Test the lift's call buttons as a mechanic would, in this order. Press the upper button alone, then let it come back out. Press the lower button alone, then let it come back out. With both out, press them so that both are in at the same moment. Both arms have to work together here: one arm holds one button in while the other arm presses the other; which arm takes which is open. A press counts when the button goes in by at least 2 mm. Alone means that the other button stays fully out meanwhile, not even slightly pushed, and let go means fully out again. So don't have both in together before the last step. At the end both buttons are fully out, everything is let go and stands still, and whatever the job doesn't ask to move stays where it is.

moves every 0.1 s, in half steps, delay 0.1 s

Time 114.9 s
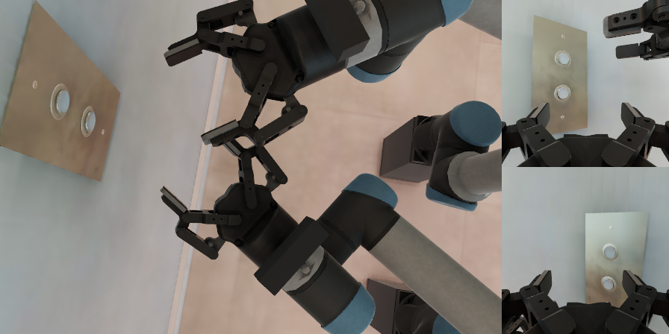C581 R482605280409500458458500591085 L481628270431469565569500573085

hold
hold
hold
hold
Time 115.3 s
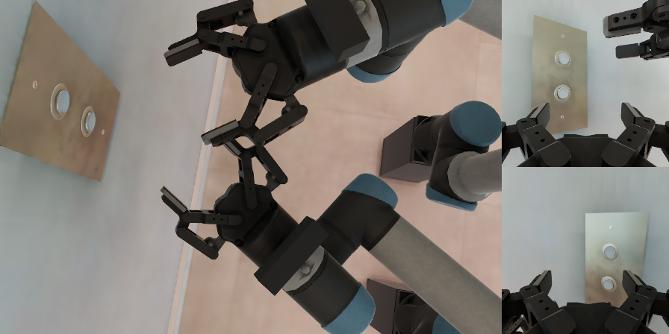C581 R482605280409500458458500591085 L481628270431469565569500573085

hold
hold
hold
hold
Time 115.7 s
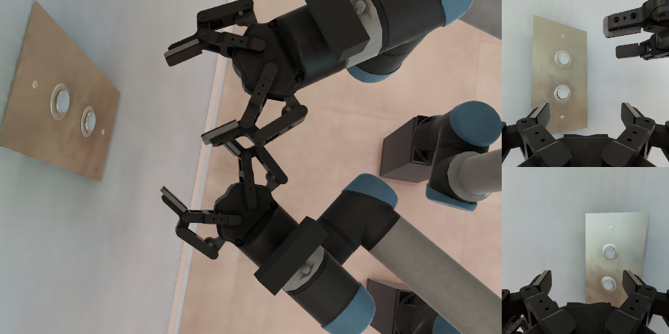C581 R482605280409500458458500591085 L481628270431469565569500573085

done
